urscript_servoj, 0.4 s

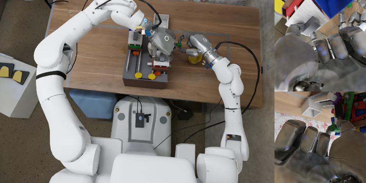R joints -61 -36 4 -117 -24 6 37, 538 -142 221, 18 57 -81, -98 4 -19, 14, tips -57 -149 233, -55 -171 234, -29 -143 139, -8 -144 134, 11 -149 126. L joints -31 35 85 -77 11 -68 -23, 417 -47 298, -1 -7 -100, 4 -100 7, 18, tips -61 153 219, -61 181 220, -33 153 124, -12 156 120, 8 161 112. Camera 107 43 1037, 20 2 -98, 8 -100 0
servoj([-1.0622, -0.6225, 0.0742, -2.0365, -0.4164, 0.1069, 0.6379]) # right
rq_move(218) # right
set_thumb([-0.057, -0.149, 0.233]) # right
set_index([-0.055, -0.171, 0.234]) # right
set_middle([-0.029, -0.143, 0.139]) # right
set_ring([-0.008, -0.144, 0.134]) # right
set_little([0.011, -0.149, 0.126]) # right
servoj([-0.5424, 0.6097, 1.4817, -1.3484, 0.1984, -1.1862, -0.3957]) # left
rq_move(206) # left
set_thumb([-0.061, 0.153, 0.219]) # left
set_index([-0.061, 0.181, 0.220]) # left
set_middle([-0.033, 0.153, 0.124]) # left
set_ring([-0.012, 0.156, 0.120]) # left
set_little([0.008, 0.161, 0.112]) # left

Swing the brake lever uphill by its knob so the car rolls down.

servoj([-1.1710, -0.6105, 0.1390, -2.1175, -0.4020, 0.1179, 0.6219]) # right
rq_move(255) # right
servoj([-0.5622, 0.6106, 1.5084, -1.3504, 0.2037, -1.1819, -0.3716]) # left
rq_move(255) # left
